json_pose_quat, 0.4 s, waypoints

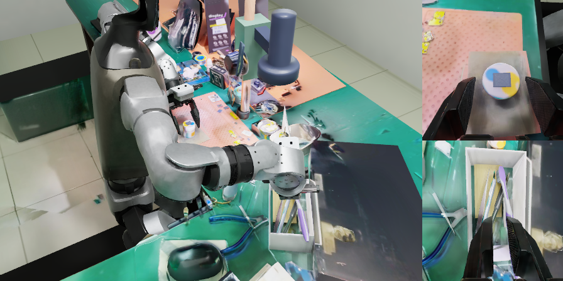R 246 -261 103, 32 33 -89, 89 -42 17, 13. L 132 91 32, 14 -69 -71, -98 -21 1, 53. Camera -66 -723 731, 23 71 -67, 95 -32 -2
{"right": {"position": [0.246, -0.261, 0.103], "rotation": [0.051, -0.810, -0.536, -0.232], "gripper": 0.013}, "left": {"position": [0.132, 0.091, 0.032], "rotation": [0.243, 0.720, -0.579, 0.295], "gripper": 0.053}}

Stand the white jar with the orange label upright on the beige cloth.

{"right": {"position": [0.247, -0.261, 0.102], "rotation": [0.050, -0.811, -0.535, -0.232]}, "left": {"position": [0.132, 0.099, 0.054], "rotation": [0.241, 0.719, -0.579, 0.299], "gripper": 0.054}}
